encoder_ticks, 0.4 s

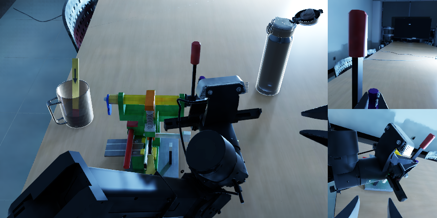R joints -21 90 79 -81 -78 -117, 312 -238 260, 31 92 -23, 90 -21 37, 27. L joints -57 149 111 76 -62 36, 459 -92 213, 94 21 26, 22 -98 -1, 9. Camera -58 -41 600, 75 3 -65, 5 -100 0
1808,3067,2945,1122,1164,721,27,1403,3744,3312,2910,1340,2452,9

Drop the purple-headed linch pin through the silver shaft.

1808,3067,2945,1122,1164,721,28,1400,3759,3321,2935,1335,2465,0
